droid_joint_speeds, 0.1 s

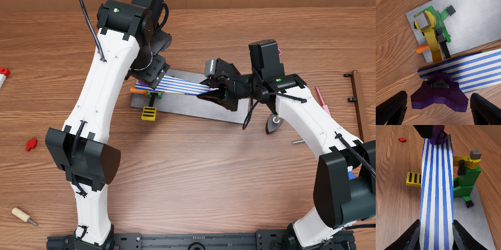R joints 15 102 70 -21 -52 -47, 377 -17 166, 17 85 -50, 98 -18 1, 30. L joints -19 123 131 -93 -4 13, 403 131 209, 11 3 -99, -52 -85 -8, 64. Camera 27 32 912, 33 -1 -95, -2 -100 0

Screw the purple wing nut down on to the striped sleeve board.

[0.00, 0.00, 0.00, 0.00, 0.00, 0.00, 1.00, -0.01, 0.10, 0.17, -0.13, -0.03, 0.00, 0.74]
